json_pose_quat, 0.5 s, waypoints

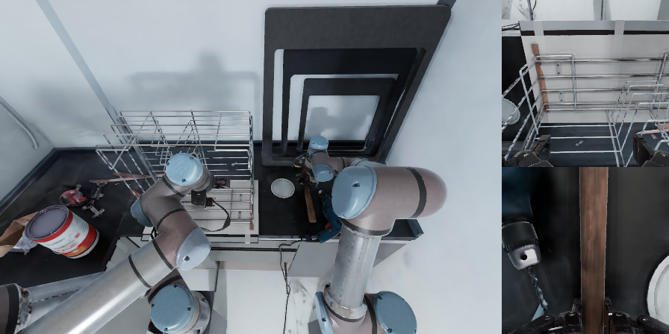R 586 -187 19, 0 0 -100, -2 100 0, 25. L 374 245 302, 47 0 -88, 0 100 0, 88. Camera -78 72 945, 65 3 -76, 3 -100 -2
{"right": {"position": [0.586, -0.187, 0.019], "rotation": [0.000, 0.008, -1.000, 0.000], "gripper": 0.025}, "left": {"position": [0.374, 0.245, 0.302], "rotation": [0.242, 0.002, 0.970, -0.002], "gripper": 0.088}}

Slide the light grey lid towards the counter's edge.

{"right": {"position": [0.591, -0.179, 0.051], "rotation": [-0.007, 0.003, -1.000, 0.002], "gripper": 0.045}}
